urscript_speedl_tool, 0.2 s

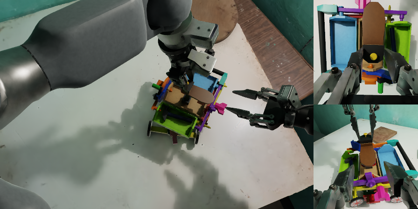R 192 676 250, -83 40 38, 43 2 90, 47. L 83 692 301, 25 96 -12, -43 0 -90, 31. Camera 922, 0 94 33, 100 0 0

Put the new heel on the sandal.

speedl(in_tool([0.000, 0.000, 0.000, 0.00, 0.00, 0.00]), a=5) # right
rq_move(118) # right
speedl(in_tool([-0.003, 0.001, 0.004, 0.00, 0.00, 0.00]), a=5) # left
rq_move(117) # left
